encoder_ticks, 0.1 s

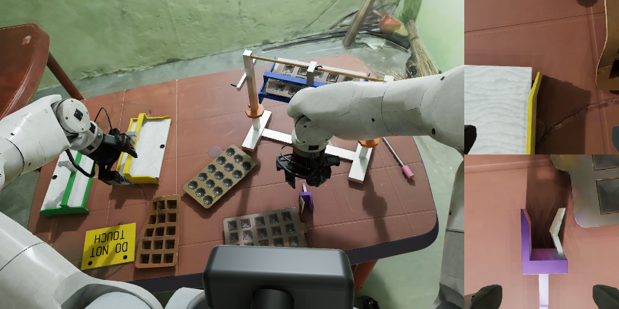R joints 25 -79 -51 -86 6 -38 42, 416 -59 88, -9 0 -100, -11 99 0, 55. L joints -39 -35 77 -73 -47 -11 -56, 435 425 118, 7 -23 -97, -100 -6 -6, 82. Camera -4 -11 851, 54 17 -82, 9 -99 -14
2333,1151,1465,1072,2115,1620,2523,55,1602,1645,2922,1216,1510,1925,1409,82

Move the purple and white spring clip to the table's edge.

2313,1147,1461,1079,2101,1630,2513,56,1602,1645,2922,1216,1510,1925,1409,82
